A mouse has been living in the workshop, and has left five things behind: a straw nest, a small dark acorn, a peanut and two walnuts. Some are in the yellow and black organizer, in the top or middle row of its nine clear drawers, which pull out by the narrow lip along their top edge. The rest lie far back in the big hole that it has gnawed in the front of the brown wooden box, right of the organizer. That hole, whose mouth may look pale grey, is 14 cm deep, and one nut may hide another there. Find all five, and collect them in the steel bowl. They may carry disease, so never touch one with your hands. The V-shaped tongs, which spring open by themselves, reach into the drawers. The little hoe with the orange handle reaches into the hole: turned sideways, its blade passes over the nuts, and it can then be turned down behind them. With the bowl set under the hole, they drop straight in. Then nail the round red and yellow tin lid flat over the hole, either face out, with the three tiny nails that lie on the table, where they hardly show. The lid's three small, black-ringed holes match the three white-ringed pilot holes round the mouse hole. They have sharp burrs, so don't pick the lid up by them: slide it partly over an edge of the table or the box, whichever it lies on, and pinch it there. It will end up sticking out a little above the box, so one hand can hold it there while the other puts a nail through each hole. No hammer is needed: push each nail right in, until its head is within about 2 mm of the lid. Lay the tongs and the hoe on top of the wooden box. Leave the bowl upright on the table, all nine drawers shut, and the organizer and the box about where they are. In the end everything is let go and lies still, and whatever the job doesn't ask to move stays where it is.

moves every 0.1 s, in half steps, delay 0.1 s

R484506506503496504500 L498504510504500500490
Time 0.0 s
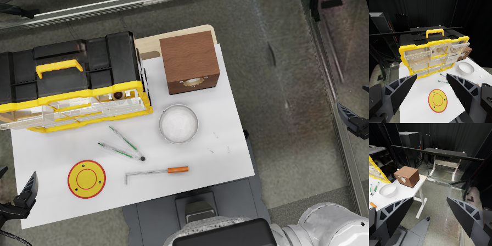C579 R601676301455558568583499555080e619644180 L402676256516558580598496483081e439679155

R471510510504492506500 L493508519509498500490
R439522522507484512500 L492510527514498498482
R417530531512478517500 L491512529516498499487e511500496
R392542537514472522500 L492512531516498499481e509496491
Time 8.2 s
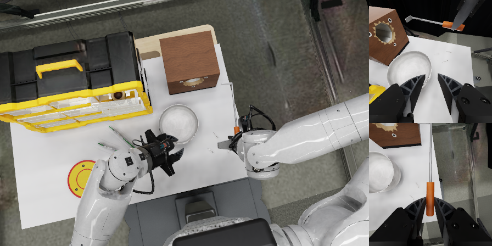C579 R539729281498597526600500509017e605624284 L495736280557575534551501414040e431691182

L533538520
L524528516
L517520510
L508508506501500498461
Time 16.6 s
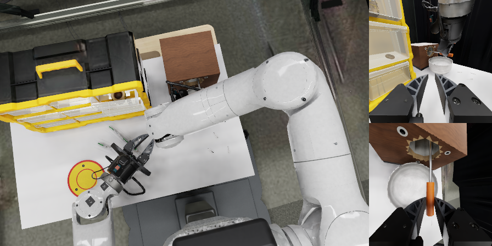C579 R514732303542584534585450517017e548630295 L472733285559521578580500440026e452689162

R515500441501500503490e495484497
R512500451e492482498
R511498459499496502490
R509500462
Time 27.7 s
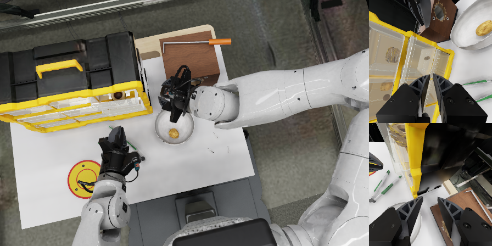C579 R480717311441570539528473592036e581628294 L444717291496536593530589466017e434674154

R446542381510502507500e427584514 L405444486548494525500
R439548387500506504505e419594504 L416434491549502523500
R431554392487510505505 L423432494547508522500
R424556413474518503510 L438428500537524520507
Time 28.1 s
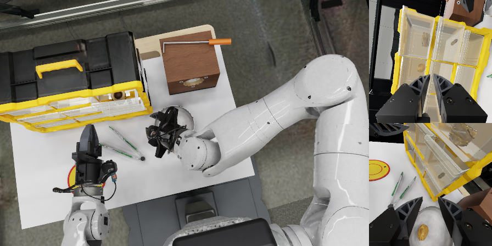C579 R468727289441568543535473590040e567644295 L427702289495498600515599502017e433669151

R424562426463524503508 L456424504528538516507
R430552447467522504510 L466430506524536516507
R442546459472518502507 L476444509520530514500
R456530472479512501506 L486462507513522510500
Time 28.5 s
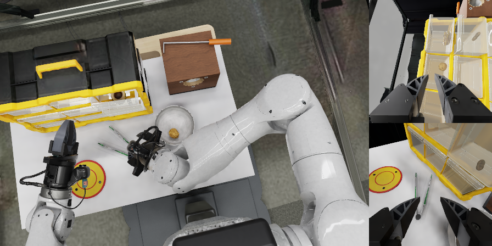C579 R456740277447577535549494587052e554657291 L421688289522480596509598518026e423666155

R467518480486508502500 L488474506509514509500
R482506491493504501500 L494488504505506504500
R491500496 L495498502
R494496499
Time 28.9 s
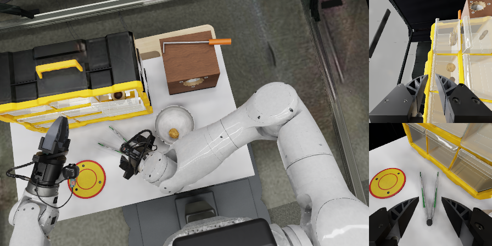C579 R453742275448579532552500586055e551661289 L420684290528478593506597522026e419665158

R496498500
R494498499
R496498498
hold
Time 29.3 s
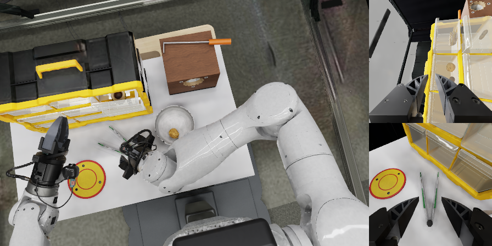C579 R452742275448579532552500586055e551661289 L420684290528478593506597521026e419666159

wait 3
L503500512
L505500522
L507500532
L508500539
L508498535
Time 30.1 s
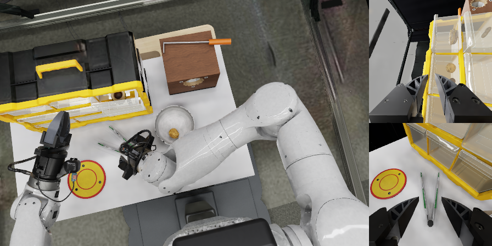C579 R452742274448579532552500586055e550661289 L421685296528478593506598521026e418668162

L505496527
L503500521
L503500517
L502500510
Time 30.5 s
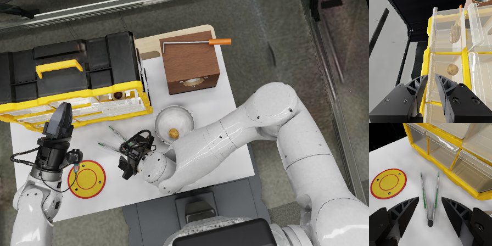C579 R452742274448579532552500586055e550661289 L422684300528478593506597522027e417670165

L500500504
L498500504500498500474
L498500504500498500474
L501502503498500499487
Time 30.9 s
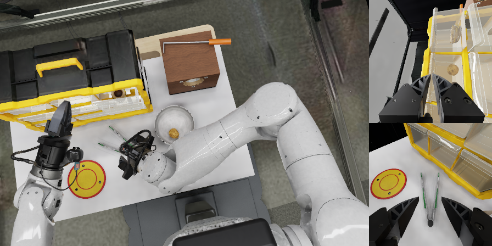C579 R452742274448579532552500586055e550661288 L422684301528478593506597522008e417670166

L502502501499500497493
R496516505 L504502486501500498493
R490530506 L508502475500500500493
R489550510 L512502452
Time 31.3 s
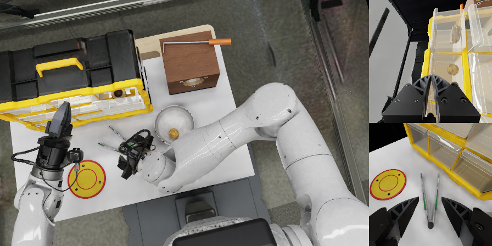C579 R451744275447579532552500586055e549662288 L422684299528477593506597522009e418669163

R486560511 L515502436
R489554508500498500500 L516502428
R493540506 L516502428
R498520504501500498475 L514502434
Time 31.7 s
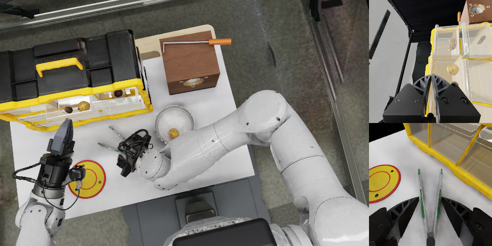C579 R448753277447579531551501586055e547666285 L424684287528477593505597522009e421664156

R502508501501500498475 L514502438
R502504501500500500486 L511502454
R502504501 L506502468
R508490497500500500489 L503502484499500497519
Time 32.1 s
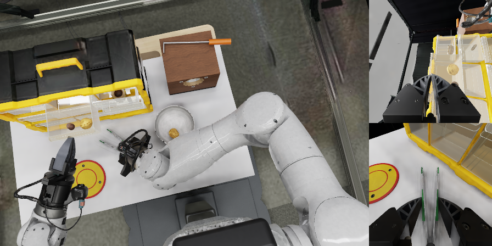C579 R448754277447579531551500586034e547666285 L427684276528477593506597522009e426659148

R514474493501500498489 L503502495499500497519
R522448491500500500478 L500500500498500499513
R527430486500500500482
R512420475502488505481 L498500486
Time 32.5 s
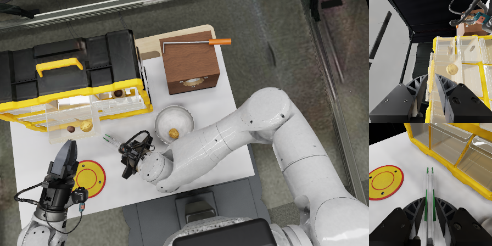C579 R451747275447579531551500586019e549663287 L427684275528478593506598521026e427658147

R494414466504478511484 L496500471
R473408459508466517484 L468498460495502502500
R454404452509458522484e510462516 L441496457488502503500
R451402450509456522490e507462514 L413492468481504507500
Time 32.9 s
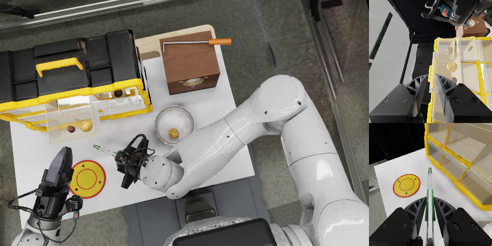C579 R447729266435572523534501594017e552655291 L423683269529480593506598519026e427654145

R451402450508456521490 L402490478476506509500e479464501
R453398454509454522490 L409488486478506509495e481478507
R457398455511452523490 L424488488485504508495
R474396466519446520490 L448492493488502506500
